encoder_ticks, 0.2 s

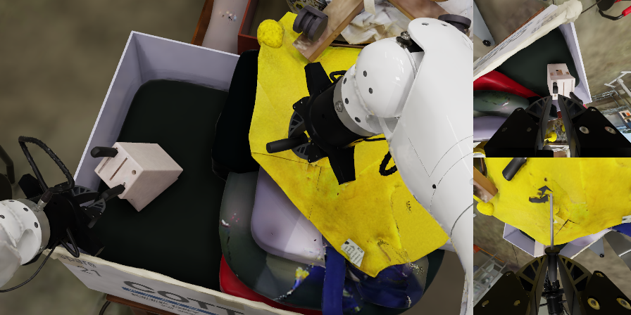R joints 26 -85 -61 -56 -109 18 -56, 548 -6 495, 5 40 -92, -83 -49 -26, 15. L joints -33 -82 105 -114 38 36 6, 452 264 348, 58 -18 -79, 45 88 13, 20. Camera 174 -26 1258, 40 10 -91, 25 -97 0
2342,1085,1358,1411,804,2251,1415,15,1668,1114,3243,755,2477,2457,2120,20

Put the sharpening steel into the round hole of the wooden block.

2330,1088,1413,1402,882,2235,1415,0,1529,1128,3229,720,2417,2314,2202,29
